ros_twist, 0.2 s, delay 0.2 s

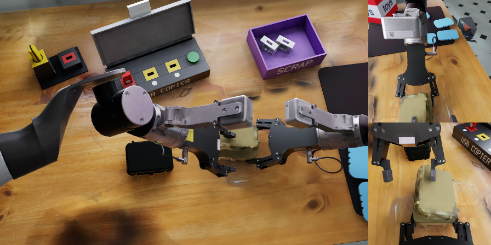R 372 -143 19, 10 83 -54, 99 -11 0, 62. L 343 -80 79, -6 -69 -72, -99 10 -1, 61. Camera 125 14 812, 36 -2 -93, -5 -100 0

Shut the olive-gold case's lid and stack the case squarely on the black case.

right_twist: {linear: {x: 0.000, y: 0.000, z: 0.000}, angular: {x: 0.00, y: 0.00, z: 0.00}}
right_gripper: {position: 0.047}
left_twist: {linear: {x: -0.011, y: 0.002, z: -0.031}, angular: {x: 0.00, y: 0.00, z: 0.00}}
left_gripper: {position: 0.060}
